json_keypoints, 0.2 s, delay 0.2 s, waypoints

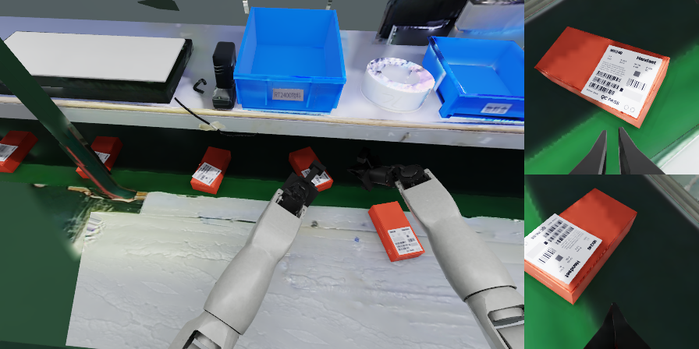R 687 -250 94, 58 59 -56, 78 -59 20, 0. L 634 -88 92, 69 -35 -63, -59 -78 -21, 9. Base. Head 0 55. Camera 160 61 826, 57 0 -82, -1 -100 0
{"right": {"points": [617.3, -320.4, 161.2, 679.4, -244.2, 91.7, 695.1, -256.0, 95.6]}, "left": {"points": [550.6, -45.5, 167.0, 625.0, -99.5, 88.5, 642.5, -76.7, 94.8]}, "base": [0.0, 0.0, 0.000], "head": [0.000, 0.955]}

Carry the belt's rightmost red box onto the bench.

{"right": {"points": [631.3, -318.0, 154.5, 690.0, -240.7, 83.3, 706.1, -251.9, 87.1]}, "left": {"points": [556.4, -40.8, 165.9, 632.5, -91.7, 87.0, 648.6, -68.5, 92.8]}, "head": [0.000, 0.958]}
